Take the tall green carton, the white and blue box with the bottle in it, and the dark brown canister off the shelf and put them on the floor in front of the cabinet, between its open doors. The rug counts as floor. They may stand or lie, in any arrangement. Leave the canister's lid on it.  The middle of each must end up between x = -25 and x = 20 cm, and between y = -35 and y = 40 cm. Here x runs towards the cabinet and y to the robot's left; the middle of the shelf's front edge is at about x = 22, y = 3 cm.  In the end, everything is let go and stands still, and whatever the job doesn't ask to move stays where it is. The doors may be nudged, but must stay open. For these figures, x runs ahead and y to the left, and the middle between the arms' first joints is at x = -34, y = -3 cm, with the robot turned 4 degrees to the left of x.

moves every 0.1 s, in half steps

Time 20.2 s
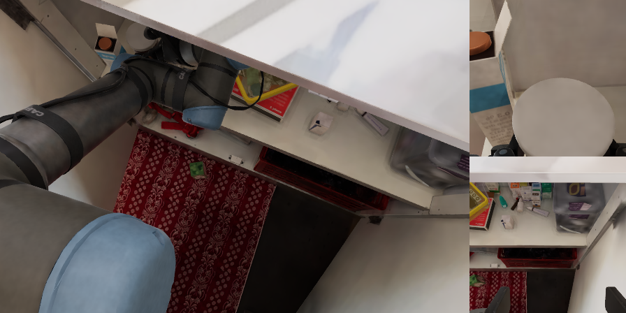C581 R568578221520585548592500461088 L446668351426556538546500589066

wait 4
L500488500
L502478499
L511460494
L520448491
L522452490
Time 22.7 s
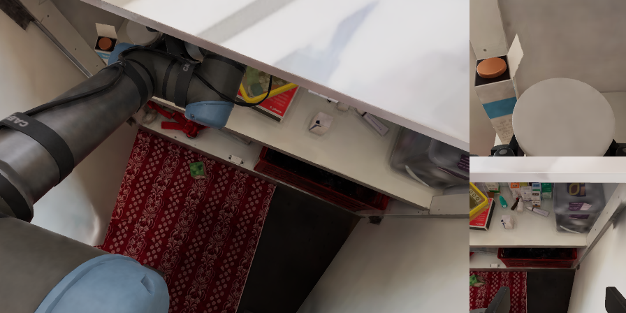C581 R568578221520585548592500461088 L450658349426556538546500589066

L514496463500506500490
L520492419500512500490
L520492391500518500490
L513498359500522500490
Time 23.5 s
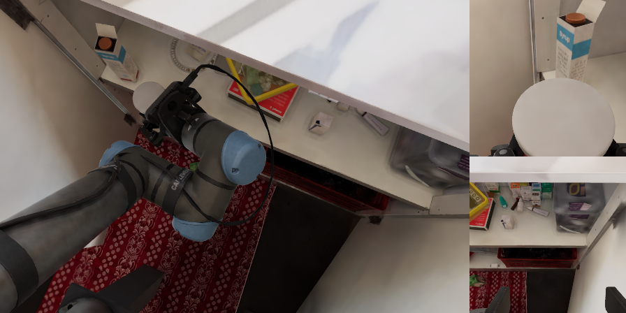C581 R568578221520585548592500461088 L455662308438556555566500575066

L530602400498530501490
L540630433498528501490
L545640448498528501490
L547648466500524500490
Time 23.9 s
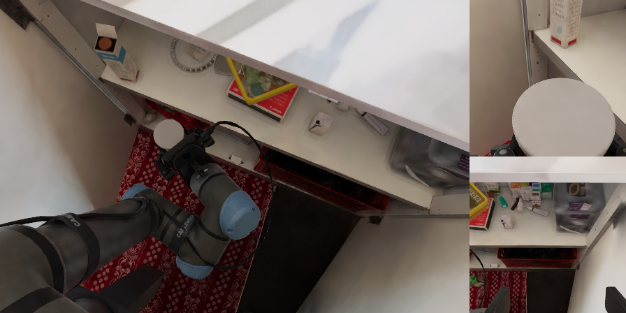C581 R568578221520585548592500461088 L462684296448556565578499562066

L547648472498524501490
L550648478498522501490
L551648482498522501490
L552648479500520500490
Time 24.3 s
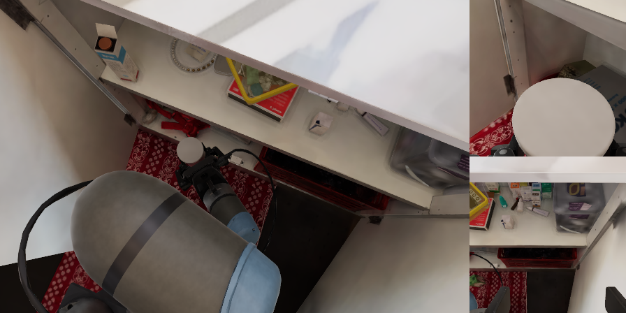C581 R568578221520585548592500461088 L471710292458556572586499551066

L551648477498522501490
L551648475498522501490
L549648476498524501490
L544650476500524500490
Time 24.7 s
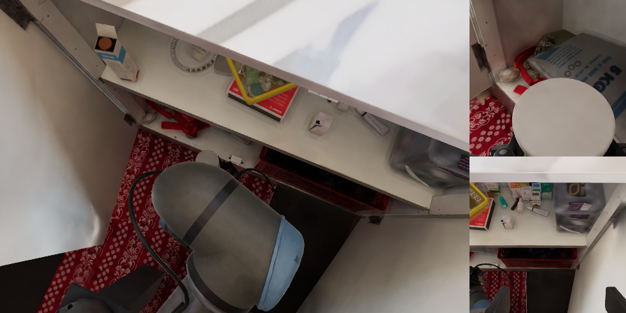C581 R568578221520585548592500461088 L480736288468556577592499539066

L540650475500524500490
L534652475498524501490
L530652477499524503490
L524654479499524503490
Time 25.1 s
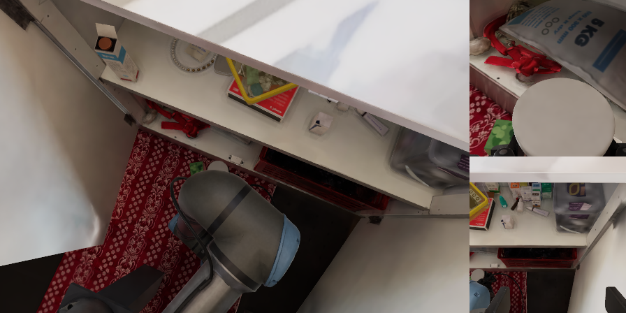C581 R568578221520585548592500461088 L486759285479556580597500526066

L520656480500522500490
L514648485500518500490
L508638487498514501490
L502602493498508501490
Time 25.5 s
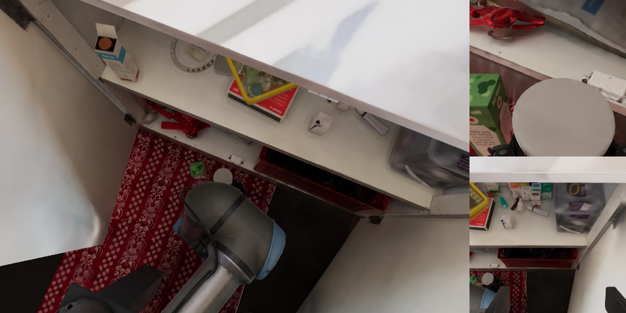C581 R568578221520585548592500461088 L490787282489556582599500514066

L500574494
L499546496
L499538496
L497522497
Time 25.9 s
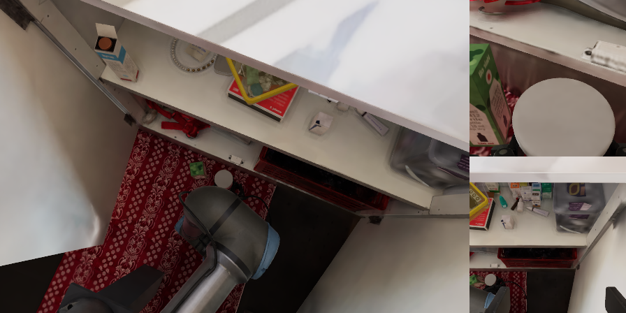C581 R568578221520585548592500461088 L490795282490556582599499513066

L497512497
L497504497
L497504497
L497504499
hold
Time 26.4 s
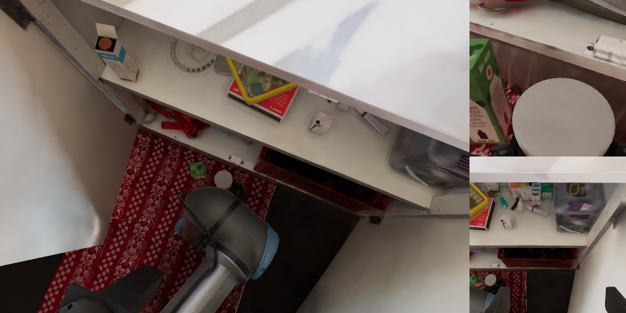C581 R568578221520585548592500461088 L489796282489556582599500513066

hold
hold
L500502500500500500522
L500502500500500500522
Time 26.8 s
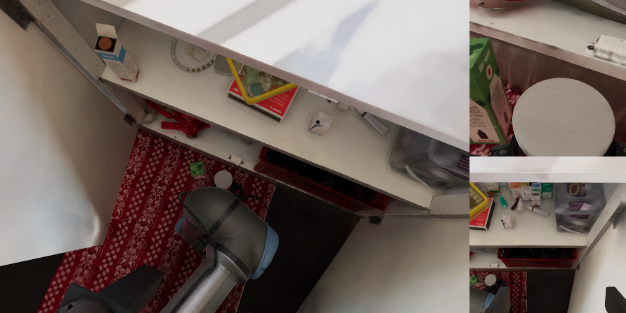C581 R568578221520585548592500461088 L489796282489556582599500513066

L500502500500500500522
L500500500500500500516
hold
hold
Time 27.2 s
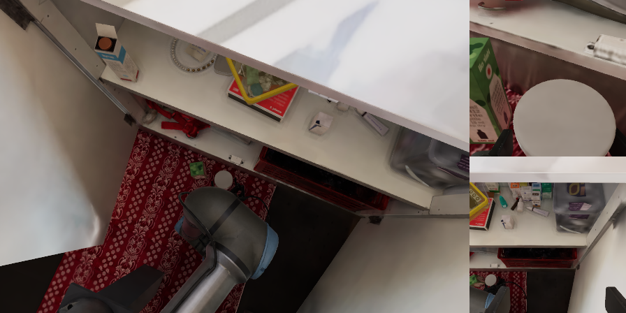C581 R568578221520585548592500461088 L489797282489556582599500513087

hold
L502482489
L503464478
L503418467500498500500
L501388468502496499500
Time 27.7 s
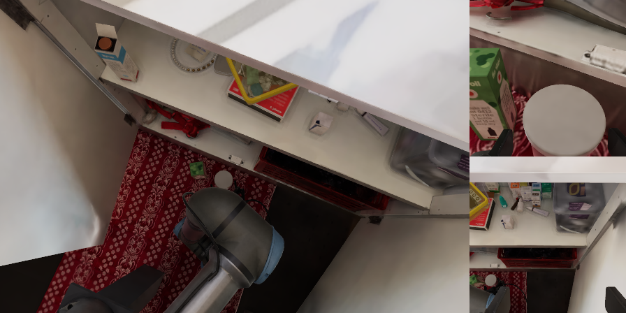C581 R568578221520585548592500461088 L489788277489557582599500514087

L490356483503488501500
L477350502504484501500
L463346522504478501500
L457350528504476499500
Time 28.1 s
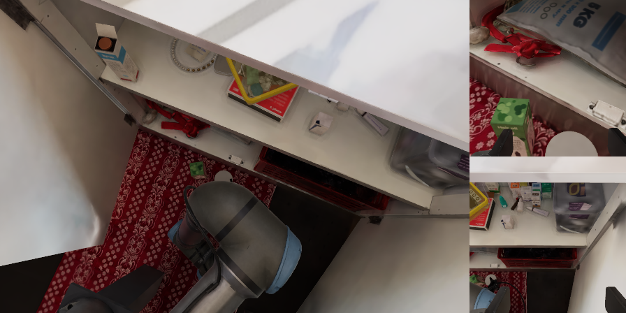C581 R568578221520585548592500461088 L484762277480555581597501524087

L453352534504472499500
L450354533504470501500
L448354533504470501500
L446354534503470501500
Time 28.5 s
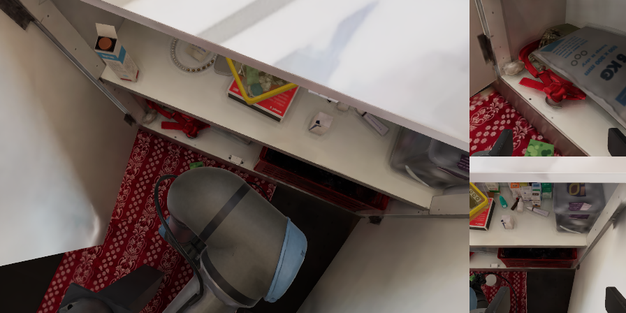C581 R568578221520585548592500461088 L476740282467553578592500539087

L446354534503472501495
L446354534503474501495
L446354534504474501492
L447354536504474501500
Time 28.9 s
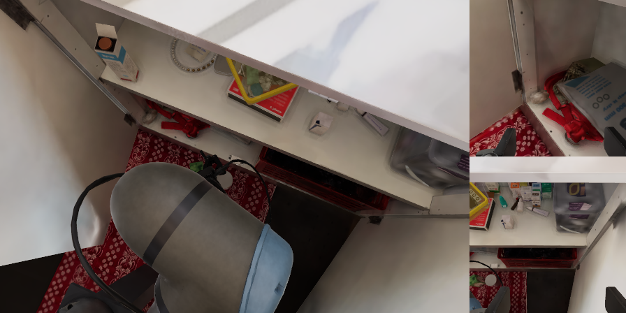C581 R568578221520585548592500461088 L465711289452552571583501556081

L449356542504472501494
L448358546503472501500
L451362560503470501494
L455366571503468501500
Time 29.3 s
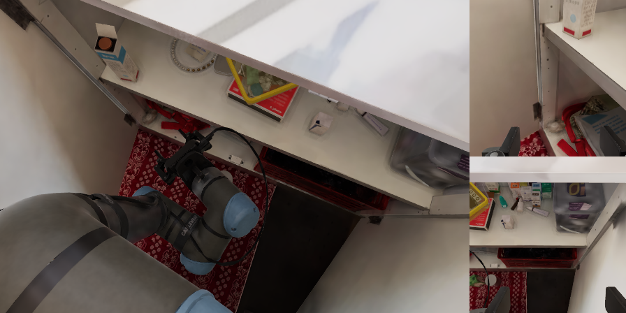C581 R568578221520585548592500461088 L456686297440550562572501570074

L463372587505468502495
L469376596505468502500
L476384604503468503500
L479386607503468503500
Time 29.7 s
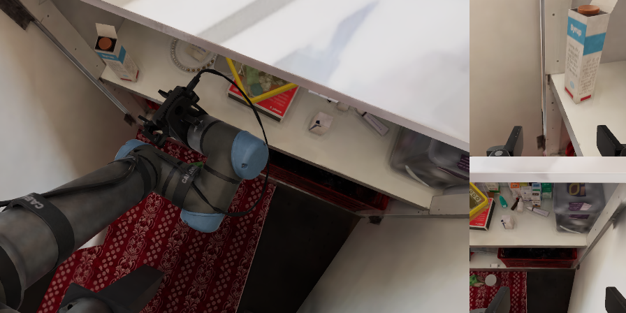C581 R568578221520585548592500461088 L451665315427548549556501583071

L484390603503470503500
L484394597503474503500
L489414570502480499500
L492434548501488497500
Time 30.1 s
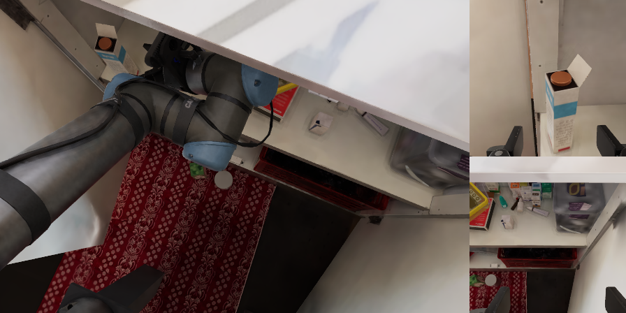C581 R568578221520585548592500461088 L448649330420546539544501590071

L498466518
L499482509
hold
hold
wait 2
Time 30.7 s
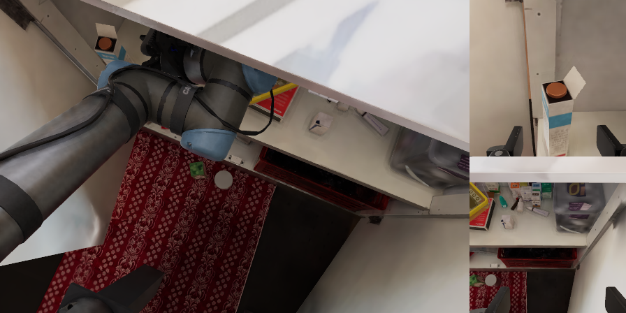C581 R568578221520585548592500461088 L448645332420547537542500591071

hold
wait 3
L484510508500498500500
L468520518500496500500
L441538530
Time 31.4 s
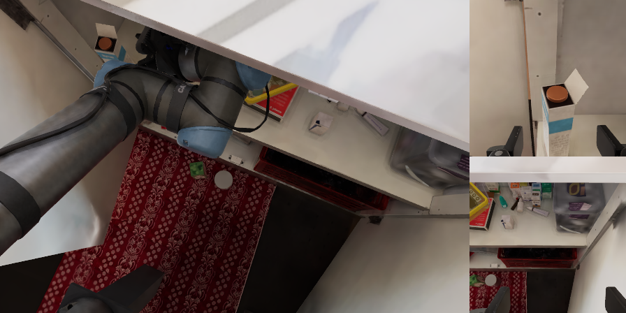C581 R568578221520585548592500461088 L445647334420547536541499591071

L425550535
L425548533498498501500
L436542529
L456530520
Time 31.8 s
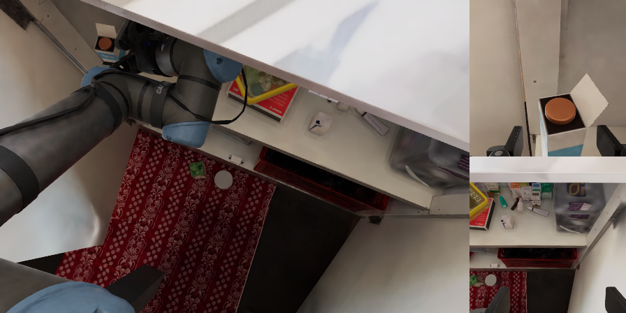C581 R568578221520585548592500461088 L434653339419547535540500592071

L465522515
L483512506500500500460
L492508503500500500460
L500504500500500500460
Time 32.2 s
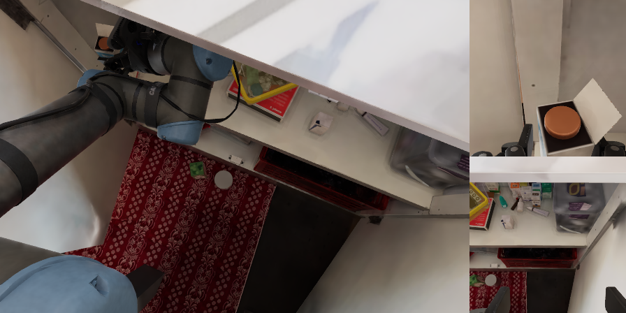C581 R568578221520585548592500461088 L429656341419547535540500592045

L500504500500500500460
L500504500500500500462
L500504500500500500469
L500504500498500501469
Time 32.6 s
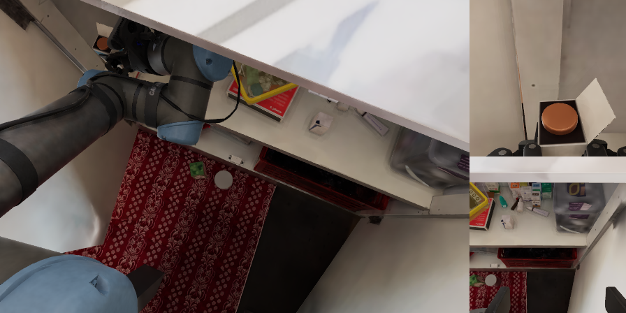C581 R568578221520585548592500461088 L429656341419547535540499592030

L500504500498500501470
L500504500
L500504500
L500504500
L500504500
L502492499
L504482499
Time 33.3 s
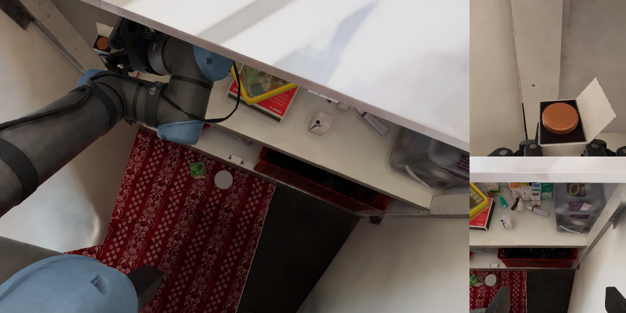C581 R568578221520585548592500461088 L429655341419547535540501592029

L513464495
L519448493
L523452492
L519462493
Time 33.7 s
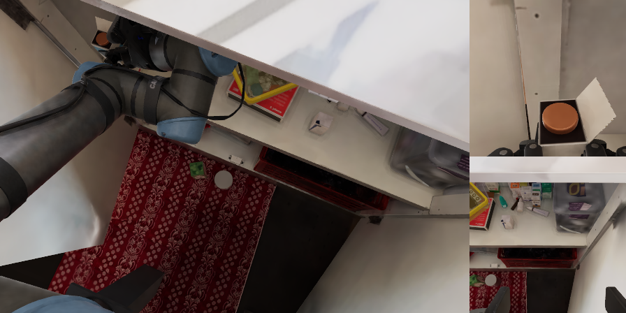C581 R568578221520585548592500461088 L432649339419548535540501592029

L512480498
L506486500
L501494502
L501494502
L500494500
L500494500
L500494500
L501494502
L501494502
L501496502
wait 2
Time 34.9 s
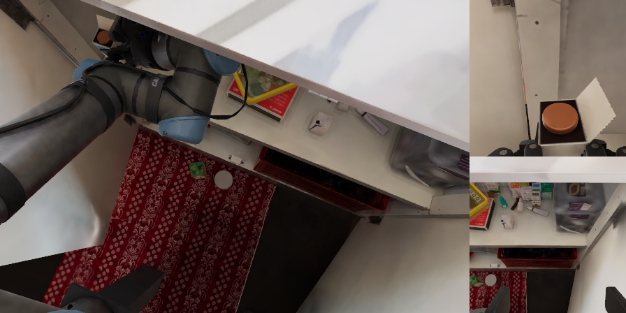C581 R568578221520585548592500461088 L433647339419547535540501592029

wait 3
L497502480500504500490
L495506457500508500490
L501516413500518500490
L508520385500526500490
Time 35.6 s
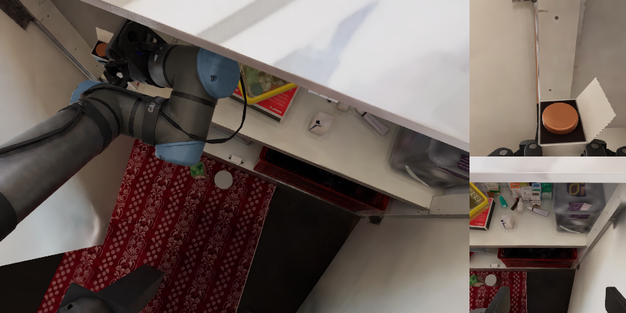C581 R568578221520585548592500461088 L433648329422547540546500589029

L535540373500536500490
L560554383500540500490
L583586406500542500490
L588604424498540501490
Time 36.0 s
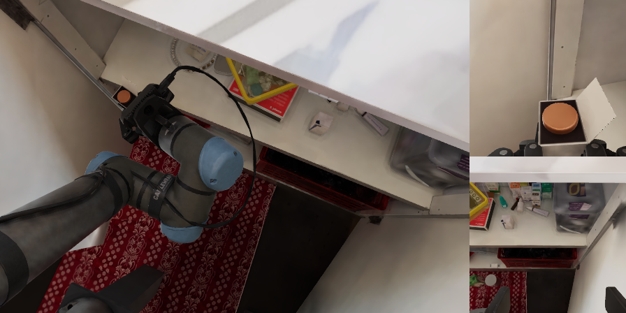C581 R568578221520585548592500461088 L442656311432547557564499577029

L587620441498538501490
L587624446498536501490
L584628449498534501490
L582630450498534501490
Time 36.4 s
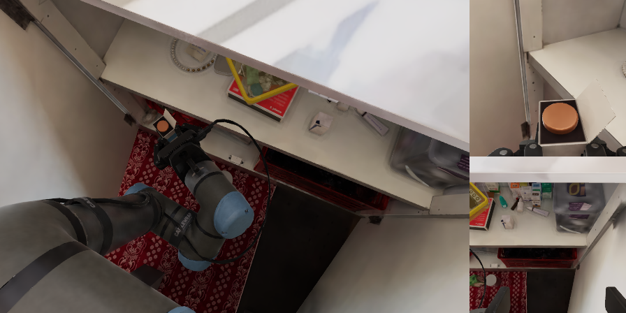C581 R568578221520585548592500461088 L460680300448547572581500559029

L581630452498534501490
L581630454498534501490
L584630455500532500490
L584630455500532500490
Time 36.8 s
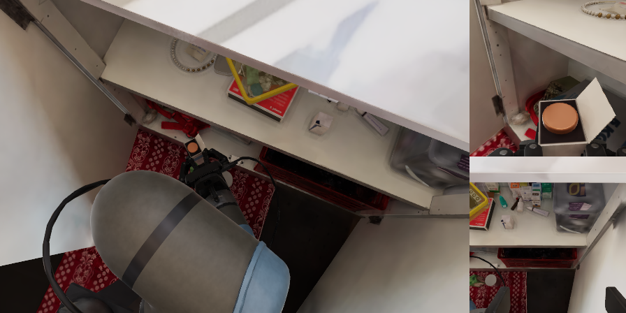C581 R568578221520585548592500461088 L475703292464547581591499541029

L584630455500534500490
L584628457498534501490
L588626456498534501490
L589624453499534503490
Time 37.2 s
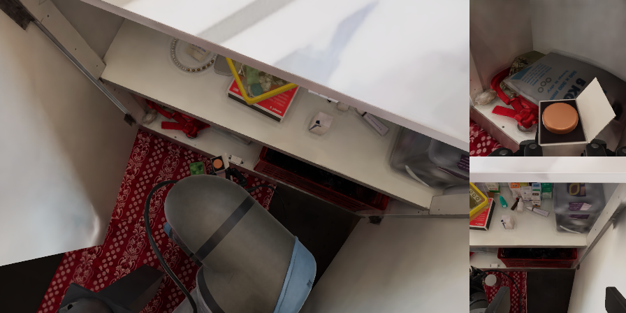C581 R568578221520585548592500461088 L490725285482547586598499521029

L589624453501538502490
L589624451500538500490
L587626452498538501490
L587626452498536501490
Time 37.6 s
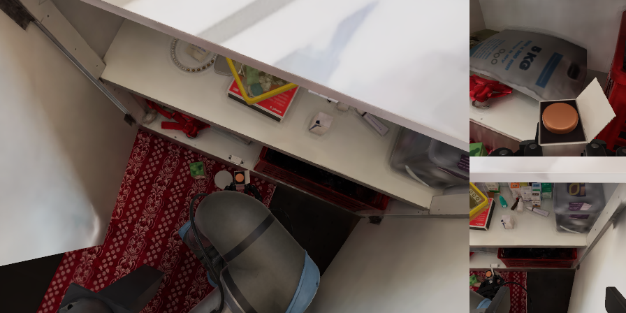C581 R568578221520585548592500461088 L507747277502547588600500498029

L579630455499536503490
L576634456500534500490
L559634464500526500490
L547630471500520500490
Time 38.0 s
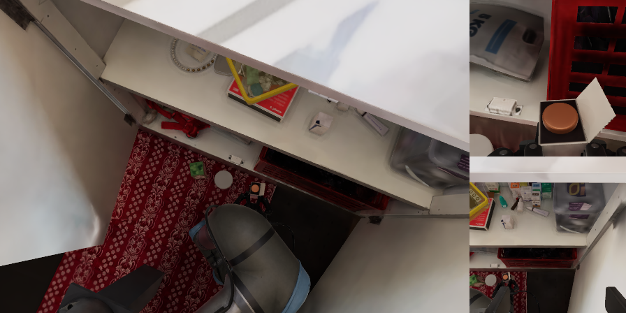C581 R568578221520585548592500461088 L520770270519546586598499479029

L525600480499512503490
L512576487499508503490
L502546493
L499538496
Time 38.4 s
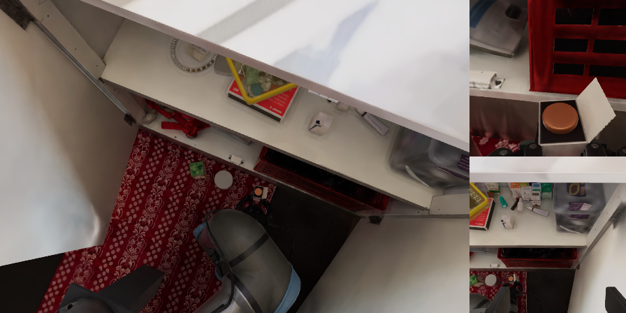C581 R568578221520585548592500461088 L523782269523547586597500475029

L497520497
L497512497
L497504497
L497504497
L497504499
L497504499
L497504499
L497504497
L497504497
L497504499
L497504499
L497504499
L497502497
hold
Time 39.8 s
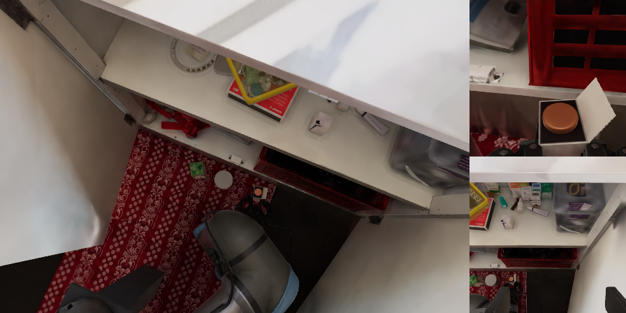C581 R568578221520585548592500461088 L523784268523547585597500474029

hold
hold
L500502500500500500540
L500504500500500500540
L500504500500500500540
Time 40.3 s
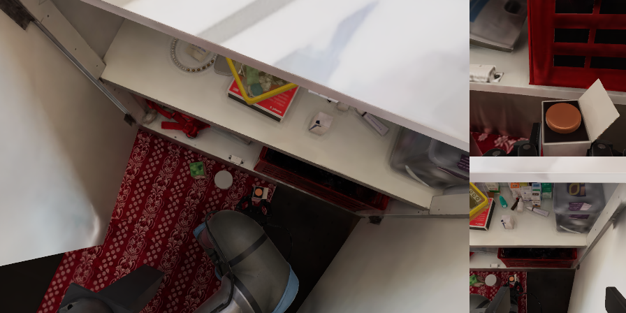C581 R568578221520585548592500461088 L523785268523547585597500474037

L499502498500500500540
L499500498500500500537
L500500500500500500524
L498500501500500500511
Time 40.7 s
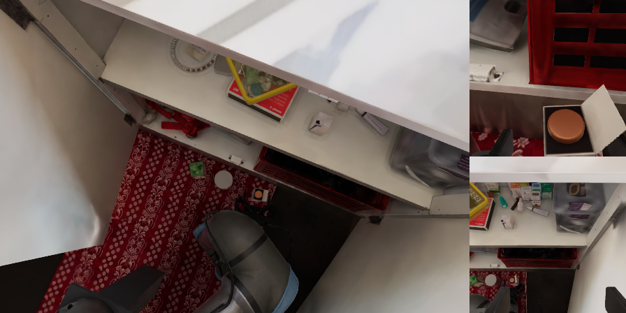C581 R568578221520585548592500461088 L523785268523547585597500474087

L500502500
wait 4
L496482489
L493464479
L490420467
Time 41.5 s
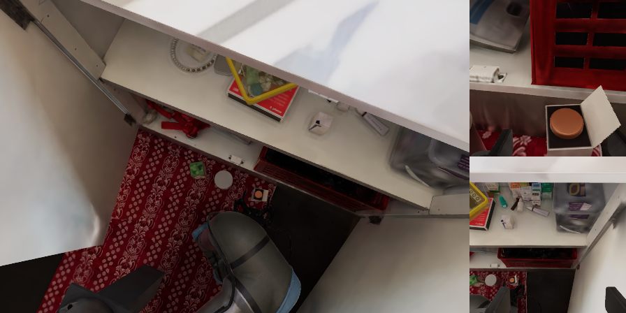C581 R568578221520585548592500461088 L522781266522547585597500474087

L494390464
L495366468
L498366477
L500392489
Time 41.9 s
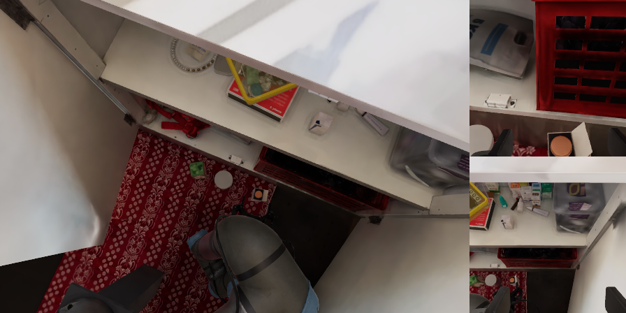C581 R568578221520585548592500461088 L520762261522547585597500474087

L502420493
L502462499
L500482500
L501496502
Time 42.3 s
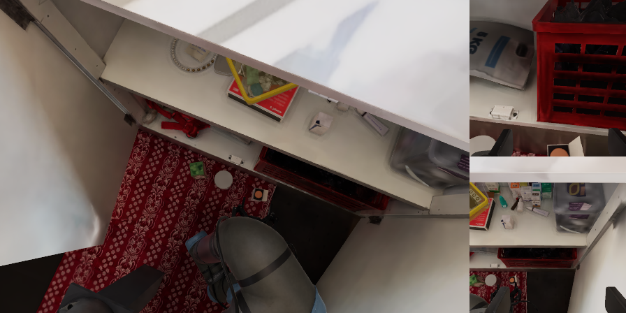C581 R568578221520585548592500461088 L520753260523547585597500474087

hold
hold
hold
hold
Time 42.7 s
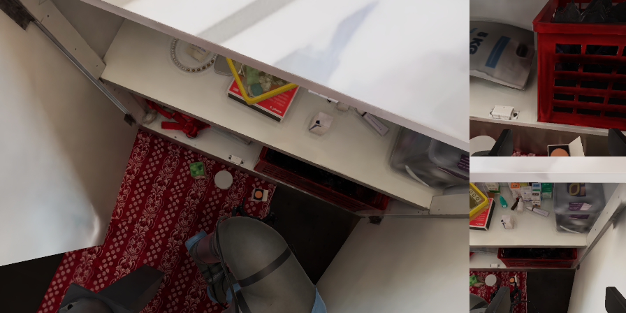C581 R568578221520585548592500461088 L520753260523547585597500474087

hold
hold
hold
hold
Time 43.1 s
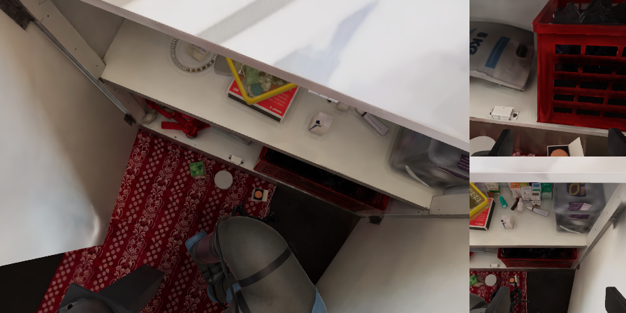C581 R568578221520585548592500461088 L520752260523547585597500474087

hold
hold
hold
hold
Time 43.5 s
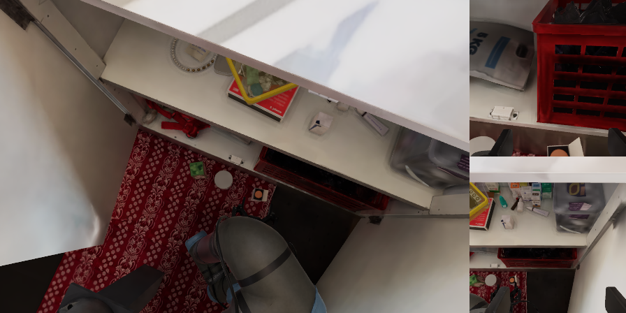C581 R568578221520585548592500461088 L520752260523547585597500474087

done
